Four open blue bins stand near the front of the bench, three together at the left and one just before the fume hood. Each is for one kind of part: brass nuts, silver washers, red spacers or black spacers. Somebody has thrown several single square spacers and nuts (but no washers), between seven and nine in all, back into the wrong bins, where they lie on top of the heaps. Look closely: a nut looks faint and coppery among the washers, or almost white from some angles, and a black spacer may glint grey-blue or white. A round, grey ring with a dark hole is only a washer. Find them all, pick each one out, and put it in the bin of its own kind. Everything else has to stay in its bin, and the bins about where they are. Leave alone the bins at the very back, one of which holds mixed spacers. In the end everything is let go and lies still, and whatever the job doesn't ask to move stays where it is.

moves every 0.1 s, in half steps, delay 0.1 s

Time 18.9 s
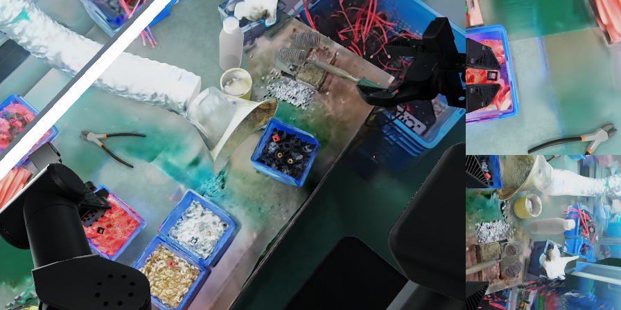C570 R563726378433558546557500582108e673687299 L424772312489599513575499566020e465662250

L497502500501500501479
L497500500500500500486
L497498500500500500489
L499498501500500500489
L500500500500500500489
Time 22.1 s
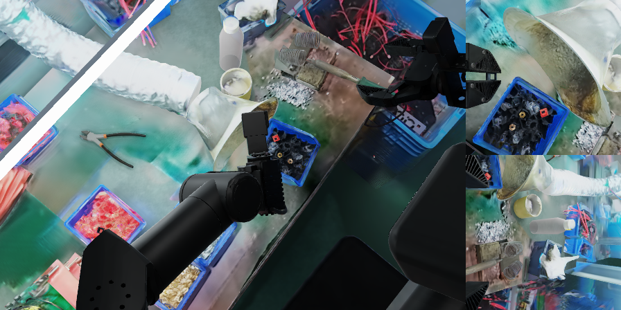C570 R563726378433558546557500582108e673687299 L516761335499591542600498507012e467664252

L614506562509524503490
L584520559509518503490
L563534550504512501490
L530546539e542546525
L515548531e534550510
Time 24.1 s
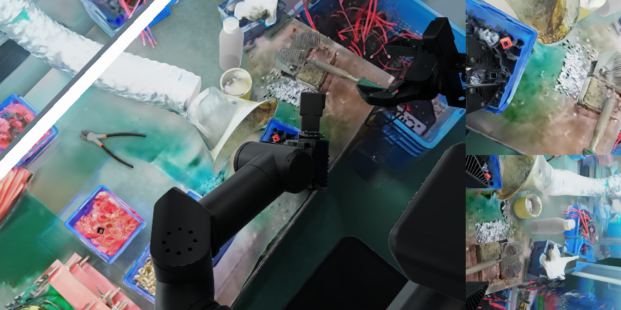C570 R563726378433558546557500582108e673687299 L536770351504588547600500493021e482678265

L493476490510484504500
L491480495521466506500
L502492486523460505500e511576453
L502494486521460503500e524582457
L504496487523458502500
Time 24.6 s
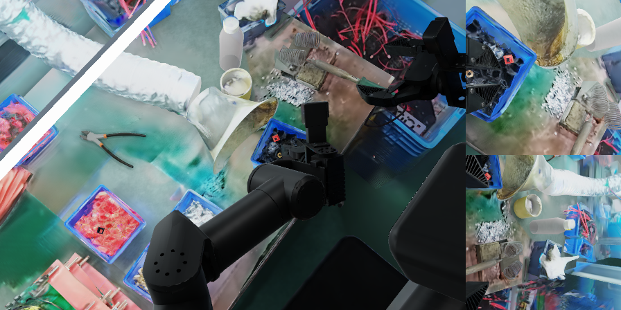C570 R563726378433558546557500582108e673687299 L533764350483579559598505521021e483686259

L500494489524458503500
L500498489524460503500
L500500492524460503500
L500504492516468504500
L501506493511478502500e549544483
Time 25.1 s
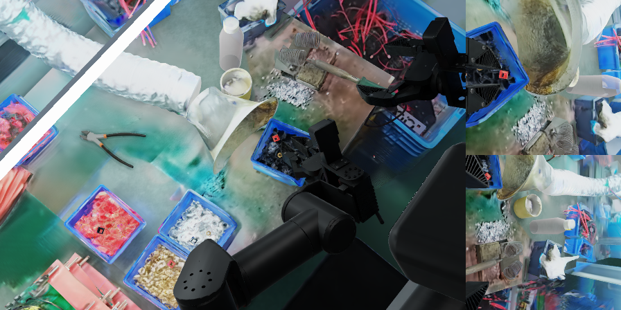C570 R563726378433558546557500582108e673687299 L530762349457564564584501555021e493700254

L500502497507488501500e529530483
L503508494
hold
hold
hold
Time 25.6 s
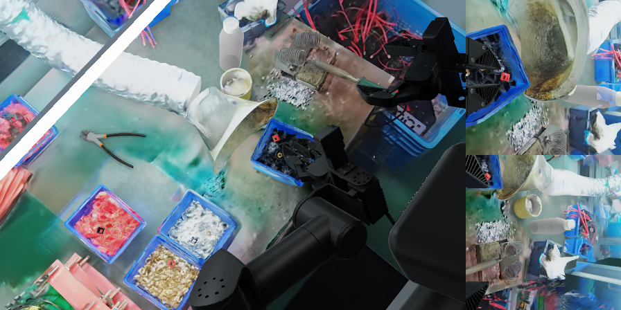C570 R563726378433558546557500582108e673687299 L530762348454562564581500559021e498705252

hold
L484516520
L470534541
L473526529
L480520522
L483524528e520512496
L482522522e520514494
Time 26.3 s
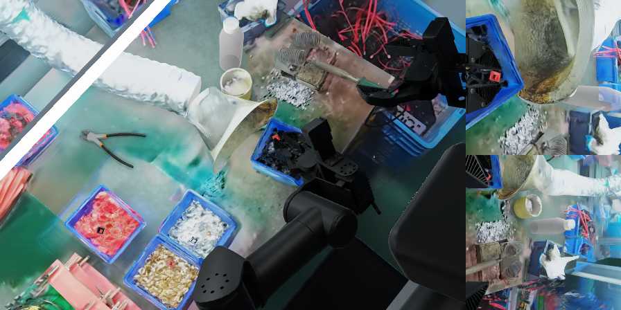C570 R563726378433558546557500582108e673687299 L525768356454561564581500559021e500705254

L489518509
L499508504497500500478
L500502503499500501478
L501500501500500500485
L500500500500500500487
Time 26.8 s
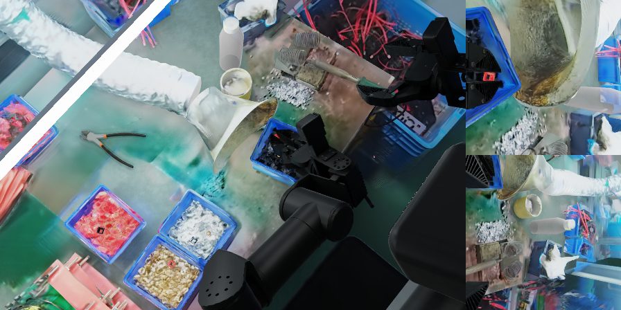C570 R563726378433558546557500582108e673687299 L523770358453562563581500559014e502706253

L500500500500502500487
L500500500500502500487
L508488488
L515478475
L535456453e493514469
L550438434e494518462
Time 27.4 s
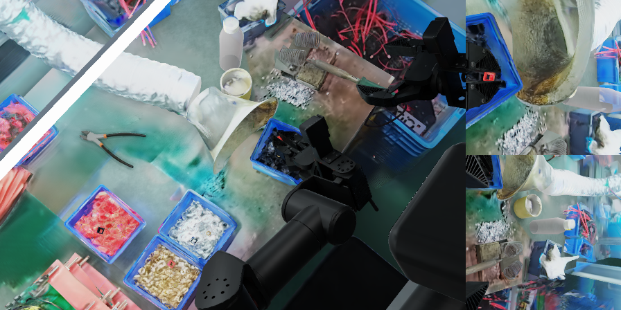C570 R563726378433558546557500582108e673687299 L526765353453561564581501559014e501707252

L539460455
L517486488
hold
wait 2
L484500491
L470500480
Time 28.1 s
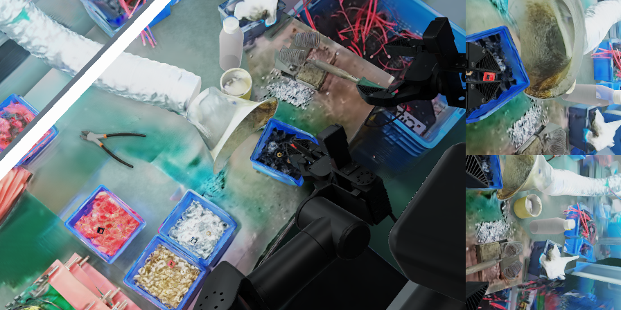C570 R563726378433558546557500582108e673687299 L531760347454562564581500559013e497708245

L441498464499500499490
L422496452497500497490e441492431
L396494442497498497490e430482416
L392494438496498496490
L385494439
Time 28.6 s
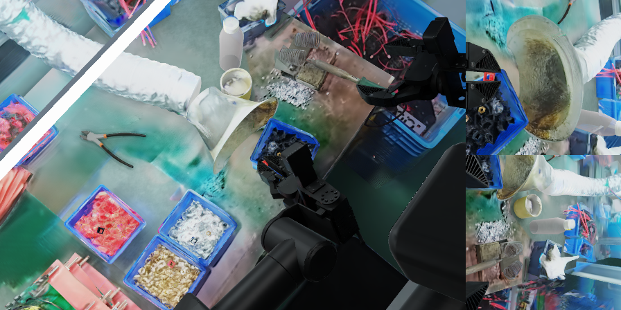C570 R563726378433558546557500582108e673687299 L510761334455565561581500559013e485704231

L382492445499500499490
L382496445497500497490
L378494447
L376492451496500499490
L375496452
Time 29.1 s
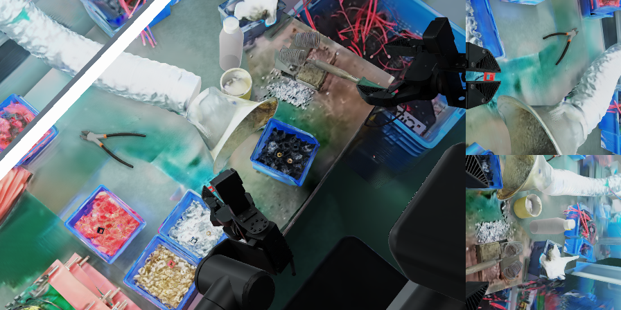C570 R563726378433558546557500582108e673687299 L481761320458568559581500558013e470691211

L373492461497498500490
L371498460496498499490
L367498464
L364498464497498500490
L377502471496498499490
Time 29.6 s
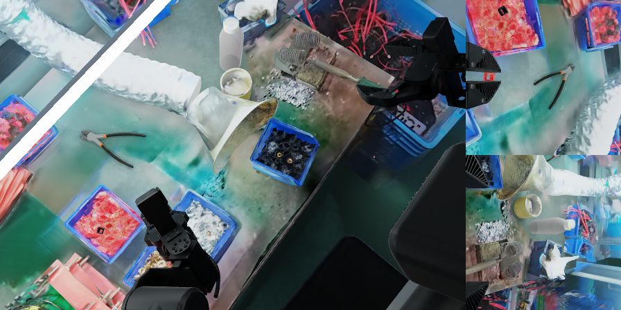C570 R563726378433558546557500582108e673687299 L450761311460571558582499558013e465679200

L385500477
L408514496497498500490
L423530510
L456534527
L473534526
